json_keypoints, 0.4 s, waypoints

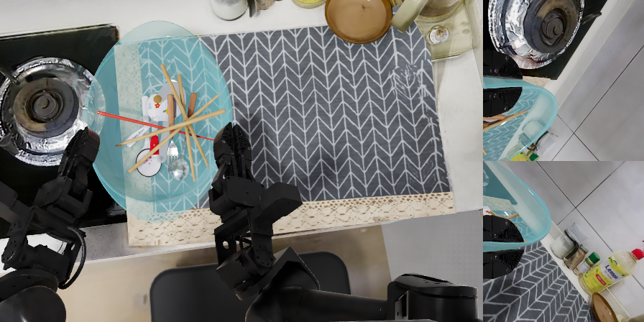R 389 -2 102, 95 -2 -30, -20 -79 -58, 9. L 413 255 100, 89 -25 -37, 3 -80 60, 11. Camera 155 9 946, 21 -3 -98, -13 -99 0
{"right": {"points": [274.1, 0.7, 138.1, 391.6, 9.5, 110.8, 385.7, -13.8, 93.7]}, "left": {"points": [306.2, 285.4, 144.8, 413.8, 243.0, 109.3, 413.0, 267.5, 90.9]}}

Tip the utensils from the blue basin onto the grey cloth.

{"right": {"points": [273.4, 2.6, 138.6, 389.8, 7.8, 108.4, 385.8, -8.0, 96.8]}, "left": {"points": [307.2, 283.4, 146.2, 414.7, 245.2, 107.6, 414.2, 261.2, 95.6]}}
